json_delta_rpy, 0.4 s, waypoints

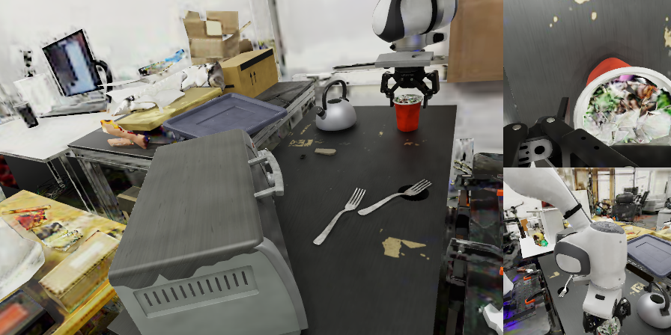R 352 -440 69, -1 1 -100, 99 -17 -1, 89. Camera 233 550 468, 52 -71 -48, -85 -49 -20

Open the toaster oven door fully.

{"arm": {"position": {"x": 3.4, "y": 7.9, "z": 74.6}, "rotation": {"roll": 0.0, "pitch": -0.1, "yaw": -0.8}}}
